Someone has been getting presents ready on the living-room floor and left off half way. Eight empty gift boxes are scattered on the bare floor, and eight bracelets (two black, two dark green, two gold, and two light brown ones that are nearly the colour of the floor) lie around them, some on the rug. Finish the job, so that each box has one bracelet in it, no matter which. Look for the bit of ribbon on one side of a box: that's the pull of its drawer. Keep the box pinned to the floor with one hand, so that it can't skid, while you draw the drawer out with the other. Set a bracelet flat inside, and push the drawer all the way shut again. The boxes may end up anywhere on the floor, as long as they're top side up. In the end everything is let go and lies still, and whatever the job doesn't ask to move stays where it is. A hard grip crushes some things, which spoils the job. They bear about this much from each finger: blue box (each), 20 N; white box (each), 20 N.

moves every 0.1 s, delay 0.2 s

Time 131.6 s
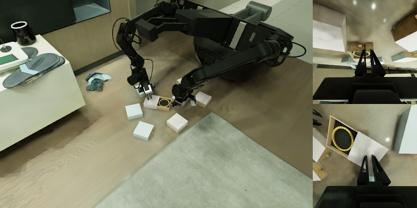C546 R488726480524594475405518475013 L522729467459591511475500403013

R499507500 L453499513
R499506500 L451497513
R499506500 L459498509
R499506500 L467499508
R499506500 L482500504
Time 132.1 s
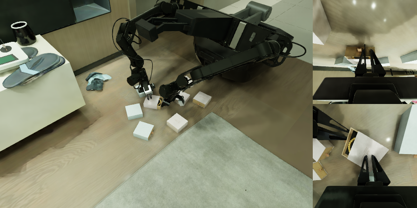C546 R488727480525594475405519475012 L504732471460591510475500403013

R499506500 L490499503
R499506500 L498495499501500504500
R499506500 L505494496501499504500
R499493500 L505487496
R499480499 L505483498
